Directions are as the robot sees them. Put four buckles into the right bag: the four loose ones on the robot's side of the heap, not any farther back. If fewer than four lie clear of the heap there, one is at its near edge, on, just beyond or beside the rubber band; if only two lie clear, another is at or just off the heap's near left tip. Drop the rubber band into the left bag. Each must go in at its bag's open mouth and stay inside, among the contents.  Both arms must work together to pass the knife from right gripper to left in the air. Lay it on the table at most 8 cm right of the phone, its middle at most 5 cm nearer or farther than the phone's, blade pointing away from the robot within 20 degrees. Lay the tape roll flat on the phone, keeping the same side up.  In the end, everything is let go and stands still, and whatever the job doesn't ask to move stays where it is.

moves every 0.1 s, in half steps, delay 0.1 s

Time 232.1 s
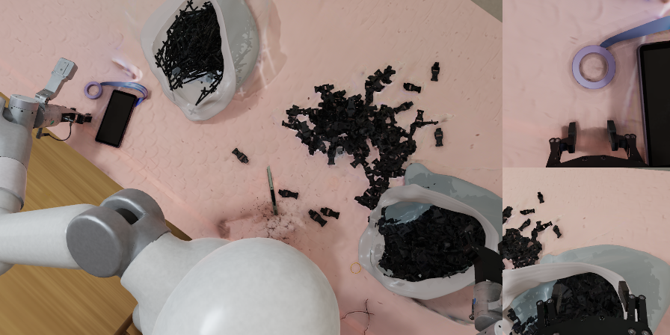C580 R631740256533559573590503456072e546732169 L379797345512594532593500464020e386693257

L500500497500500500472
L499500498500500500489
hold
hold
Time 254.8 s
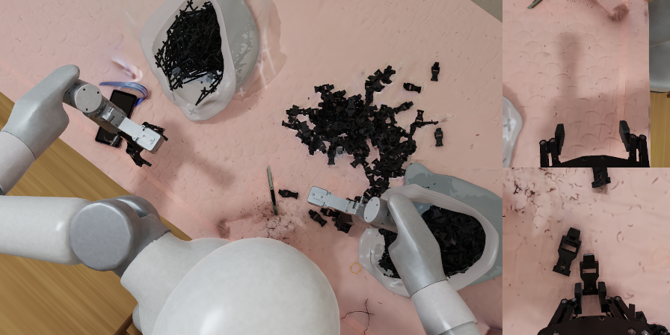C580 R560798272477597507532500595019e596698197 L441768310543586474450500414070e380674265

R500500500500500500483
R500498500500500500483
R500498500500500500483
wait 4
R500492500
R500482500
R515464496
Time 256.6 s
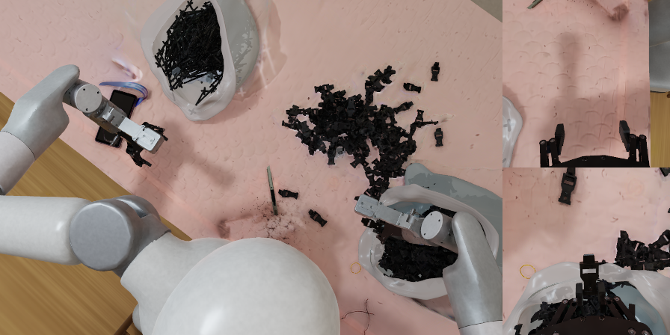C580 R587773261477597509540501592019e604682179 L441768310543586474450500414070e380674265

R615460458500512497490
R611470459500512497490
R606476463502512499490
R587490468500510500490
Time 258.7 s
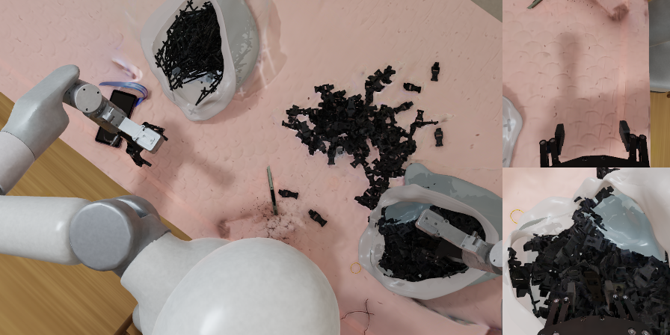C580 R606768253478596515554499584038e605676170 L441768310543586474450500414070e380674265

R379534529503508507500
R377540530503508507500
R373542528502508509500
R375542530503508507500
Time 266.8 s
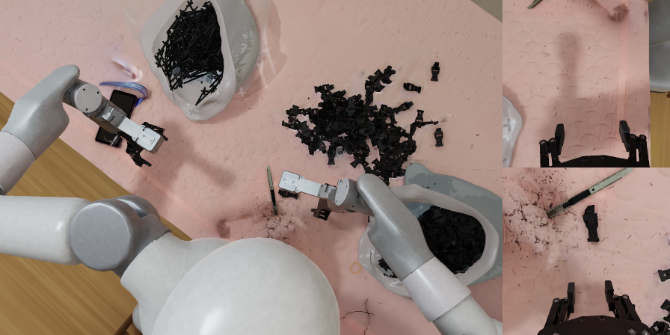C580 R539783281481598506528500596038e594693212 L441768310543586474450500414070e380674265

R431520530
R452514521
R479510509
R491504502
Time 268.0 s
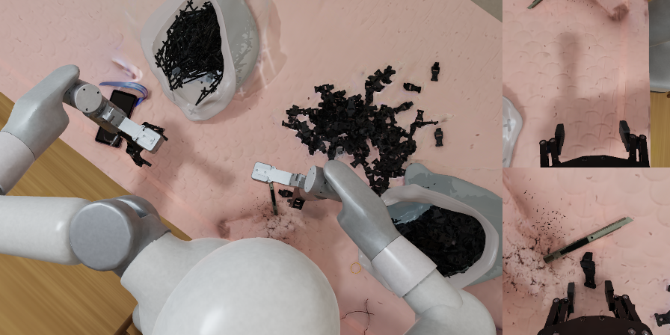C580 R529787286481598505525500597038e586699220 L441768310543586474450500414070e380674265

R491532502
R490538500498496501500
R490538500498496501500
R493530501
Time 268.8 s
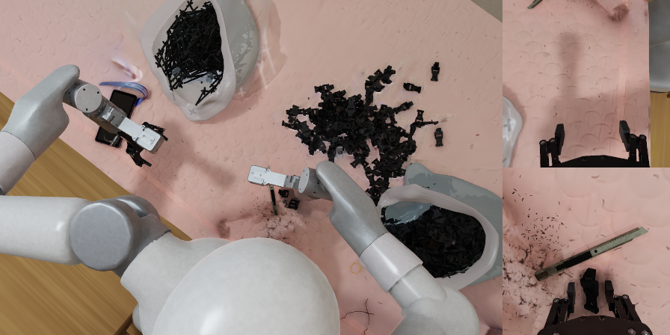C580 R527797287481598504522500597038e582702222 L441768310543586474450500414070e380674265

R499502498500498500463
R500500500500500500475
R500500500500500500485
R500500500500500500485
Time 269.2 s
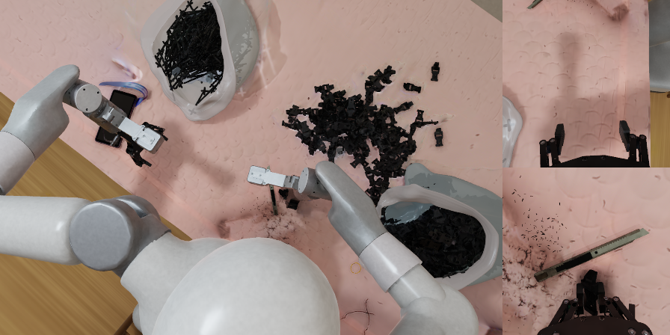C580 R527797287481598504522500598017e582702222 L441768310543586474450500414070e380674265

R500500500500500500485
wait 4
R500490500
R502482499
R517466492500498500490
R534456488502496499490
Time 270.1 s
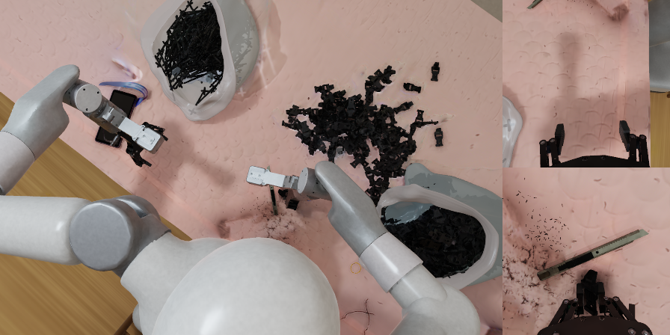C580 R528793285480598503520501598017e585699220 L441768310543586474450500414070e380674265

R564454477502494496490
R583454466499492496490
R604460457499490496490
R614462454501488494490
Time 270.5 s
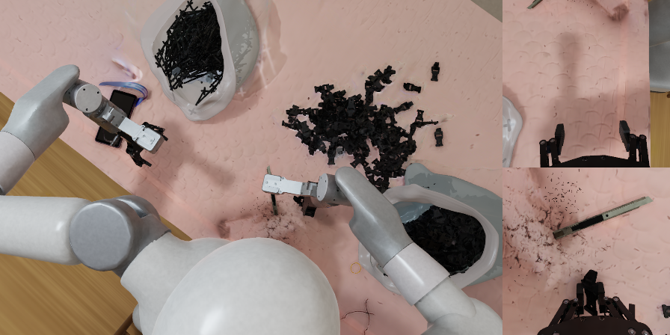C580 R544785278482598502513501599017e595691212 L441768310543586474450500414070e380674265

R618466448501488492490
R616466450501490492490
R616464450499490493490
R616464450499490493490
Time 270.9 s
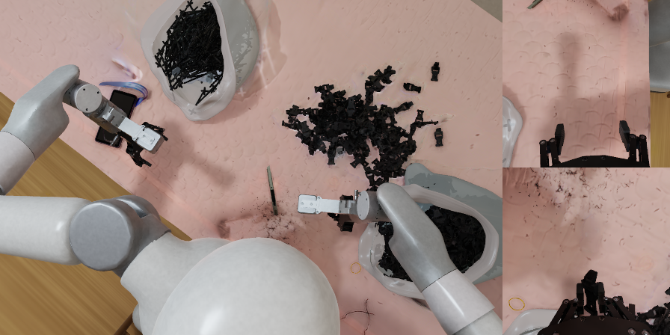C580 R566779267487599500503500600017e603682199 L441768310543586474450500414070e380674265

R616464450501488494490
R615466448501488494490
R615466448501490492490
R614464447501490492490
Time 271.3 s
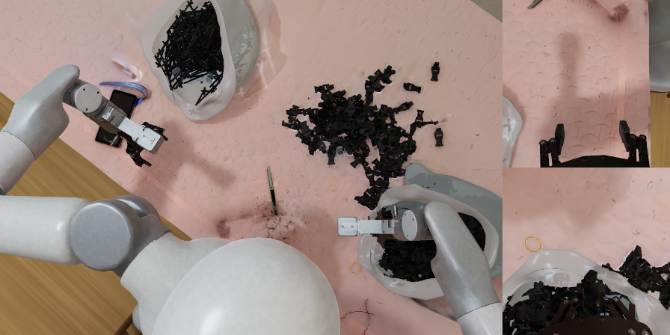C580 R588772257491600499493500600017e606674185 L441768310543586474450500414070e380674265

R609466447501490494490
R607470452501492494490
R589482461501494494490
R570490469501496494490
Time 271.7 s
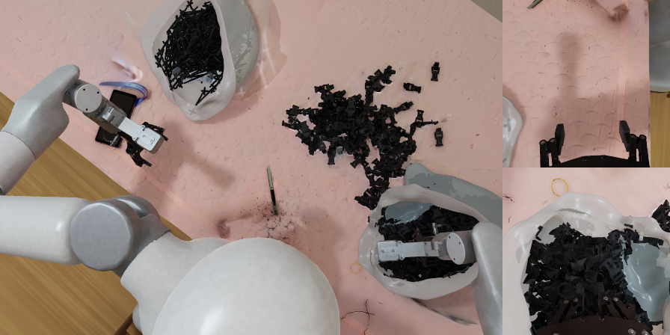C580 R607768248494600499486500599017e607669176 L441768310543586474450500414070e380674265

R540500480
R522504490
R507504497500500500523e502486506
R503502497500500500523e502484509
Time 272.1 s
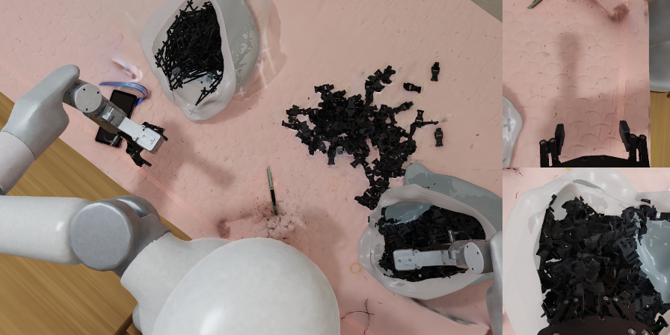C580 R610769246495600499486500599026e607668174 L441768310543586474450500414070e380674265

R505496503500498500519
R503496503500500500505
hold
hold
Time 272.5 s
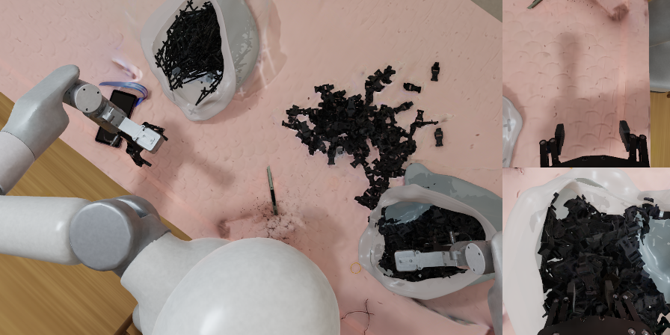C580 R611769246495600499486500599038e607666175 L441768310543586474450500414070e380674265

hold
hold
hold
hold
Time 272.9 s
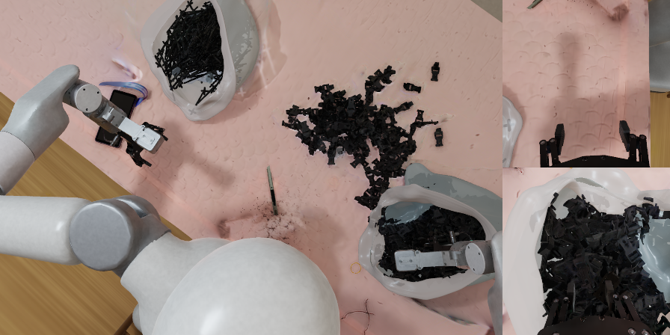C580 R611768246495600499486500599038e607666175 L441768310543586474450500414070e380674265

R498494501
R498486501
R485482497502496499500
R472480494502492499500
R443488487500488497500
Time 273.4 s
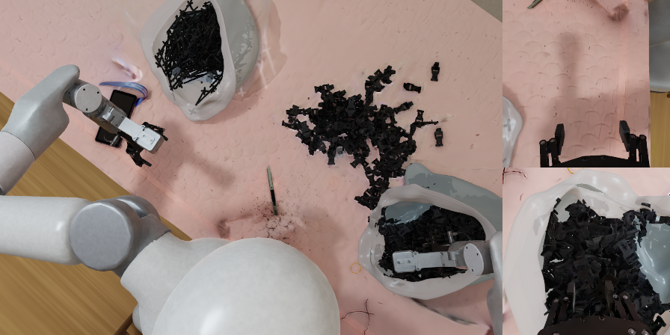C580 R606765245496600499481500598038e607666173 L441768310543586474450500414070e380674265

R425494484502484496500
R403508476502480496500
R396516473502478496500e500496500
R394528470499478498500e502502512
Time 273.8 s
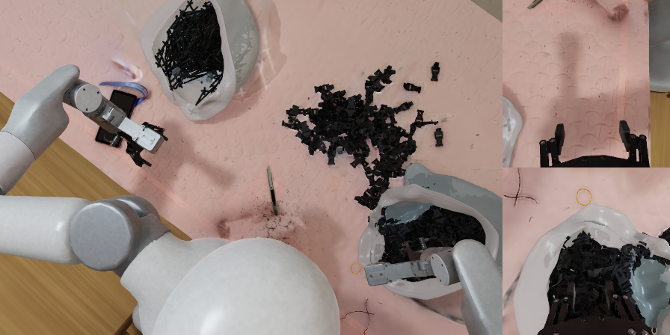C580 R590767241499600500470500595038e607666171 L441768310543586474450500414070e380674265

R403532473500478497500
R416548476500482500500
R427560474500484503500
R454568481498490501500
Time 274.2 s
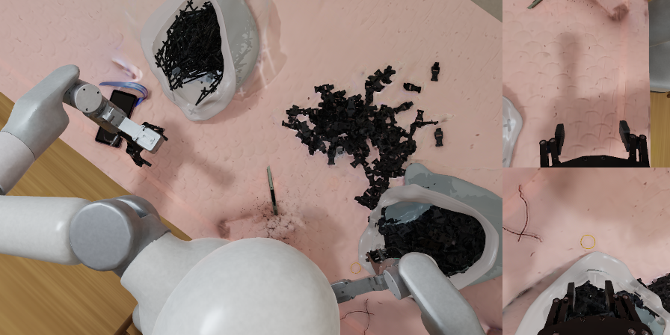C580 R574775237501600501458499591038e607669175 L441768310543586474450500414070e380674265

R472572484497494503500
R491568492
R498560494
R500544497
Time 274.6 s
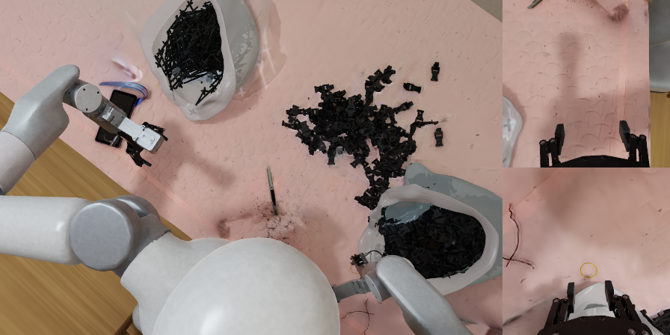C580 R571788236500600500455500590038e607674180 L441768310543586474450500414070e380674265

R500530497
R502516499
R502506499
hold
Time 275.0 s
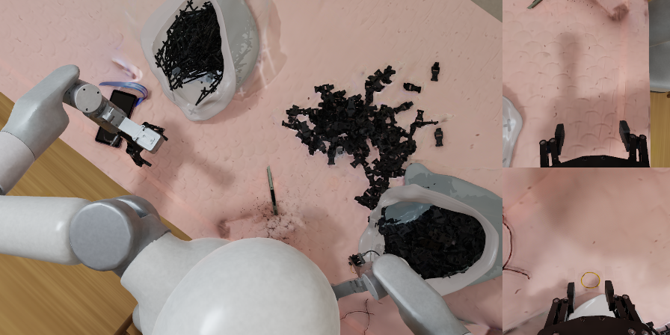C580 R571791235500600500455500590038e606676182 L441768310543586474450500414070e380674265

hold
R502504499
R503506500
R501510502
R503512503
R501508502
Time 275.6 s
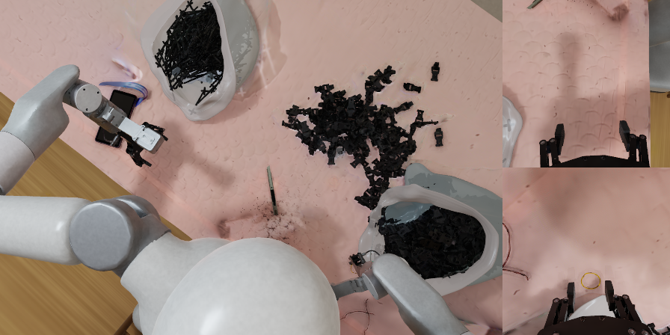C580 R571793236500600500456500590038e606677183 L441768310543586474450500414070e380674265

R501508502
R501512502
R504514502
R503508500
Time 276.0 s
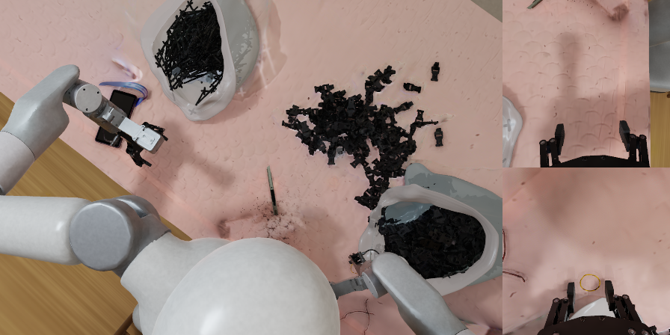C580 R572795236500600500456500590038e606678183 L441768310543586474450500414070e380674265

R501508502
R501512502
R501512502
R500510500
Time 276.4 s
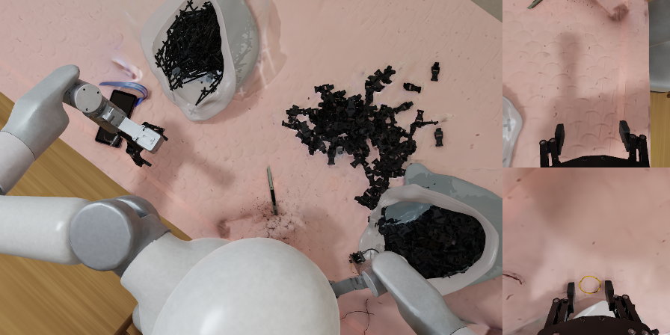C580 R572796236500600500456500590038e606679184 L441768310543586474450500414070e380674265

R501510502
R500510500
R500510500
R499510498
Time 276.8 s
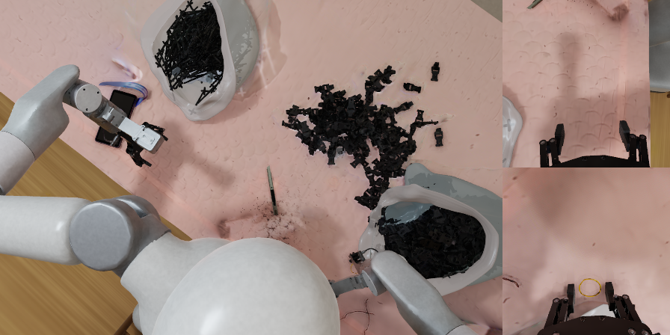C580 R572798237500600500455500590038e606679185 L441768310543586474450500414070e380674265

R500500500
R500500500
R501504502
hold
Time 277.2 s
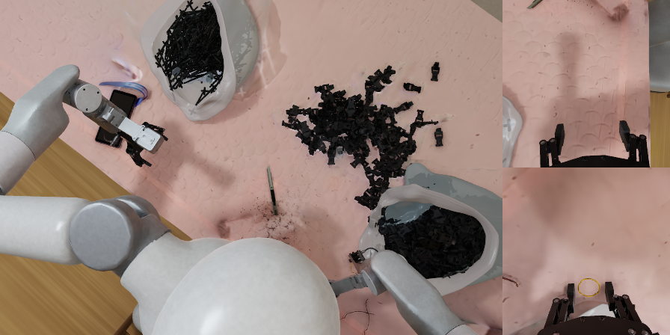C580 R572798237500600500455500589038e606679185 L441768310543586474450500414070e380674265

R500504500500500500495
R500506500500500500495
R499506498
R500504497
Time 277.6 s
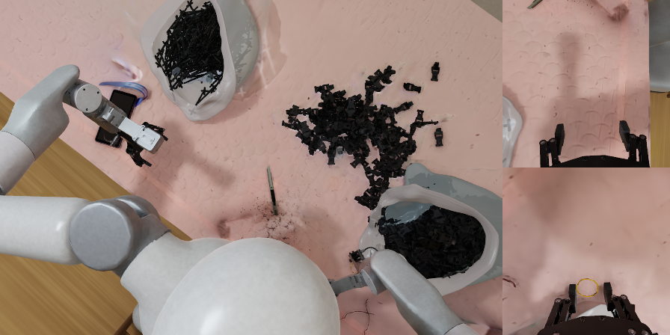C580 R572798238500600500455500589034e606680185 L441768310543586474450500414070e380674265

R502504496
R502504496
R502504496
R502504496
R502504496
R502504496
R502504496
R502504496
R502504496500500500491
R502506496500500500491
R500506497500500500493
R499504496
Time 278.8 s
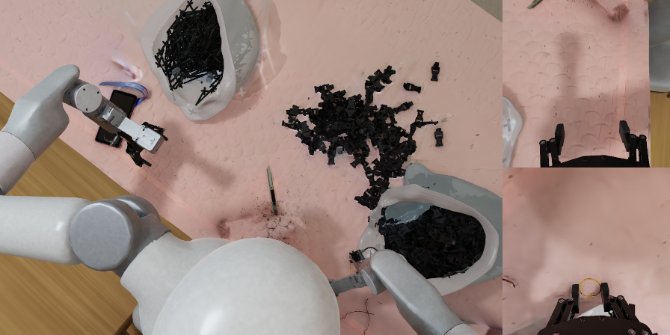C580 R572798238500600500455500589027e606679185 L441768310543586474450500414070e380674265

R501502494
R501502494
R499502496
R500504497
R502504496
R501502494
R499496496500502500495
R499488496500500500507
R493474501
R488464507500502500500
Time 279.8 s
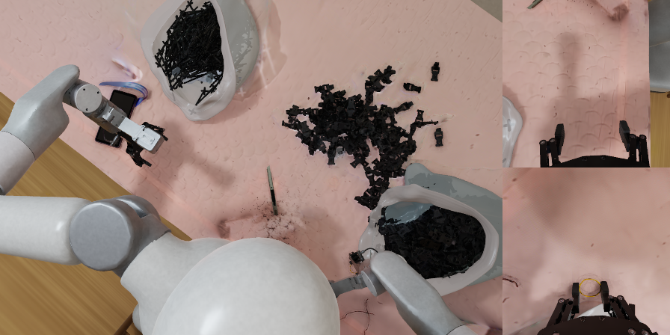C580 R571795237500600500455500589027e606679186 L441768310543586474450500414070e380674265

R473458527
R463458543500504500500
R446468567500504500500
R439478583503504500500
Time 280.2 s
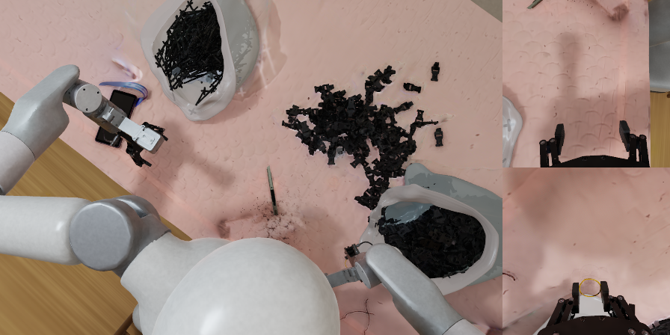C580 R565788244500600499459501591027e605679191 L441768310543586474450500414070e380674265

R436488596
R438494599500502500500
R438498607500504500500
R439502612501504502500
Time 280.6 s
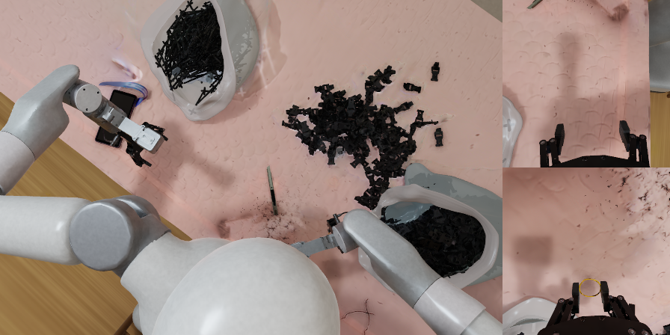C580 R552787266500600499462501592027e598684211 L441768310543586474450500414070e380674265

R439504612501504502500
R439504612
R437504610501504502500
R438504607
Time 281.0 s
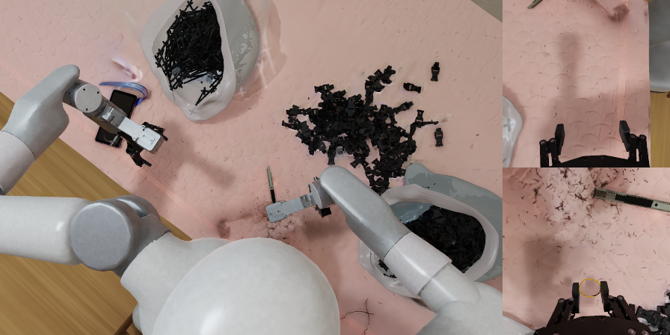C580 R542788286500600499465500594027e587688227 L441768310543586474450500414070e380674265

R445512591500504500500e420508573
R452520577e421508561
R472530551
R480538529
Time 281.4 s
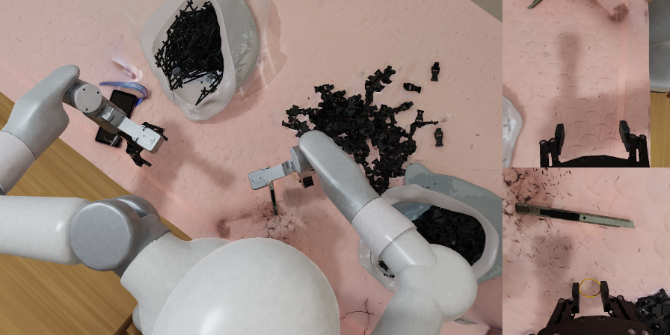C580 R534791301500600500466500594027e573691238 L441768310543586474450500414070e380674265

R492538509
R494532502
R499522498
R497512497
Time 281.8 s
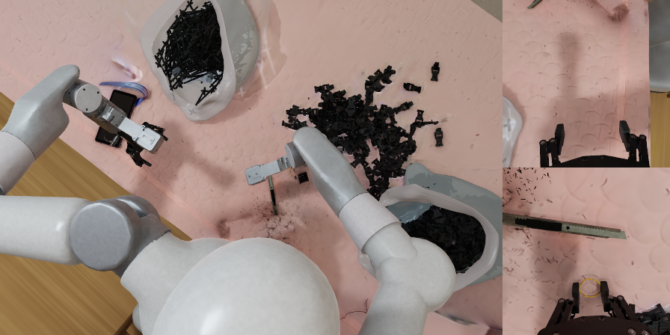C580 R533798302500600499466501594027e568694240 L441768310543586474450500414070e380674265

R499504498500502500514
R500502500500502500514
R498502501500500500510
hold
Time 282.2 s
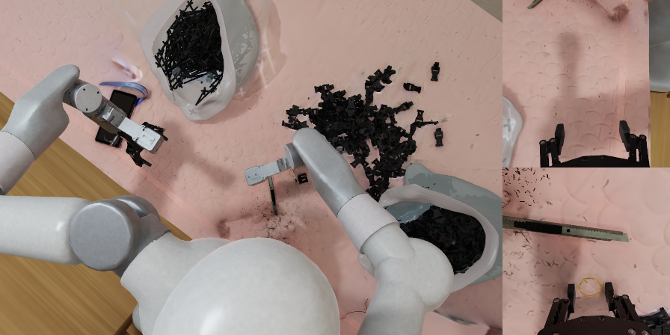C580 R533798302500600499467501594039e567694240 L441768310543586474450500414070e380674265

hold
hold
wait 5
R500492500 L513504500501496502470
R500484500 L527508499504492505470
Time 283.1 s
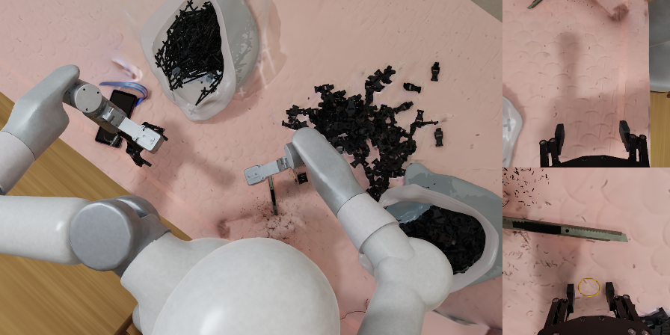C580 R532798302500600499467501594039e568694240 L442768310543587475451500413061e381675265

R506470488500494500500 L562514494505486509480
R511462476502486499500 L586520492506480511500
R521462450502472499500 L612524489506476513500
R527464429500462500500 L625528486505472516500
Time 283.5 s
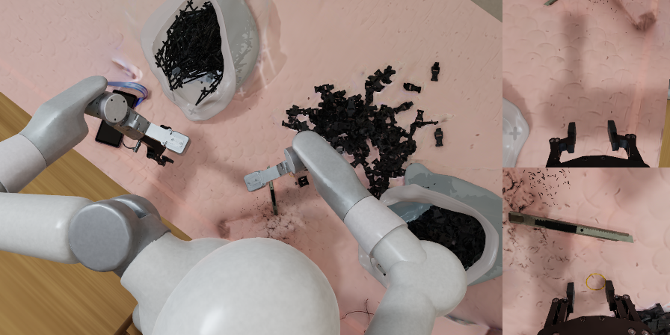C580 R532792297500600500456500590040e575690237 L457773310538591486467500406041e383677271

R537472409500454500500 L635526483505472516500
R540478400502448499500 L632526485505472519500
R540482393499446498500 L633526490505474519500
R537480393500444500500 L647528494505470519500e623676537
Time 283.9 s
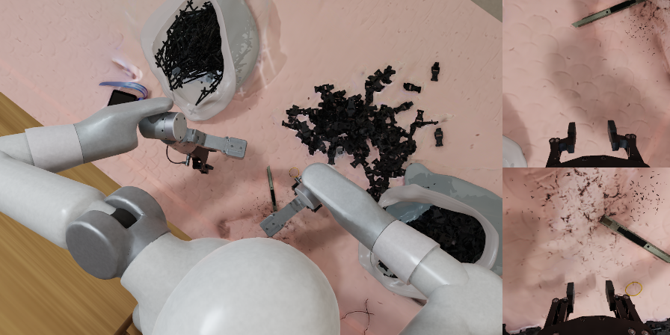C580 R539787274499600500422500563040e590681227 L481781306524597497491499400041e395690288

R537480393500446500500 L660530497503466516500e646598611
R525486436499470498500 L630510492502478509500e627516634
R525486439500470500500 L612518505505476522500e655494647
R523486427502458499500 L623530506504468533500e693516624
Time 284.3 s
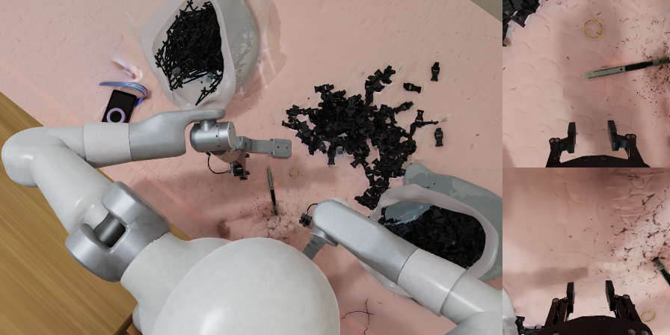C580 R543784258500600500407500537040e598674218 L503784303523597498507496400041e413704299

R530486414499460498500 L647538504503462539500e733540594
R520488442500472500500 L653540502503462542500e749542569
R515492462500482500500 L655536501501464543500e755530551
R507494484500492500500 L632526501503472536500e721508537
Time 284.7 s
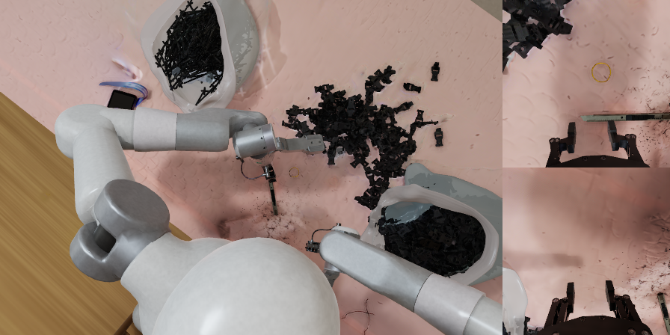C580 R547783247500600500402500519039e601670212 L520790302513599497525494403041e434707308

R505496496e505508483 L603514504505480529500e675490525
R503498503e503512487 L559500509504492515500e597486512
L518498509
L497502505
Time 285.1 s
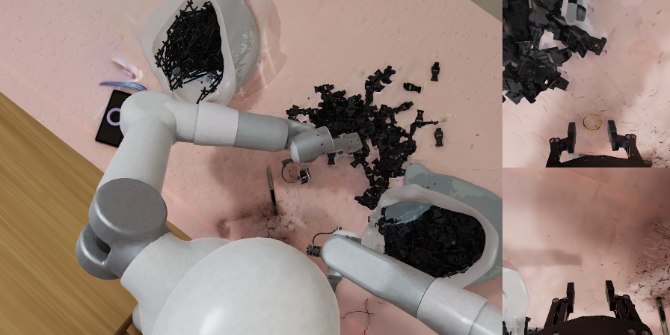C580 R547783247499600499402500519039e602671210 L533791302500600499533499406041e457708311

R504498502
hold
hold
hold
